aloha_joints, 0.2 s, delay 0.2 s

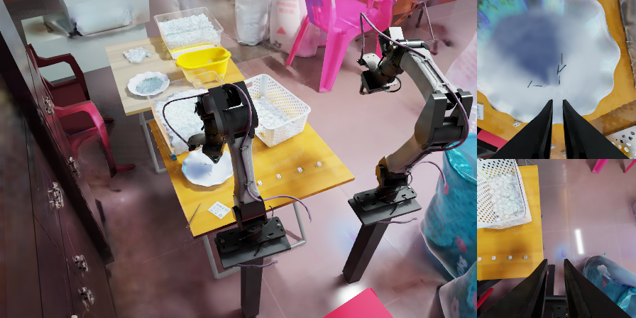R joints -12 68 72 -65 -7 -12, 274 -268 259, 48 2 -87, 3 -100 -1, 23. L joints 3 110 69 -50 1 -59, 334 243 43, 0 -2 -100, 89 -46 1, 14. Camera -559 448 991, 66 -21 -72, -31 -95 -1
[0.053, 1.917, 1.211, -0.868, 0.023, -1.034, 0.15, -0.204, 1.191, 1.255, -1.143, -0.118, -0.207, 0.26]

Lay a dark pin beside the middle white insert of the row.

[0.085, 1.960, 1.259, -0.878, -0.002, -0.997, 0.14, -0.204, 1.191, 1.255, -1.143, -0.118, -0.207, 0.26]
